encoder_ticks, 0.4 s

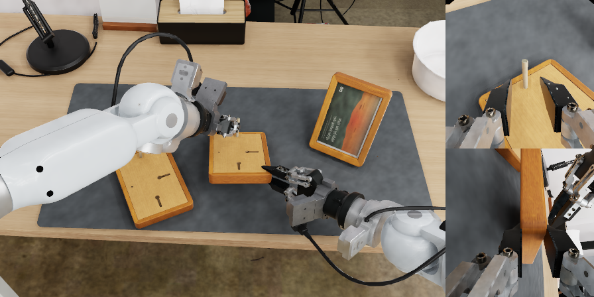R joints 10 39 -71 91 -1 15 9, 613 -54 69, 60 76 -26, 38 1 92, 21. L joints -30 -62 76 -70 -117 29 -13, 728 15 73, 54 -42 -73, -44 -88 18, 30. Camera 78 17 841, 61 2 -79, 3 -100 0
2158,2486,1242,3079,2038,2216,2148,21,1711,1345,2916,1251,716,2381,1896,30

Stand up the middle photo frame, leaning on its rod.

2184,2486,1252,3078,2104,2222,2074,14,1655,1427,2970,1189,708,2378,1934,30
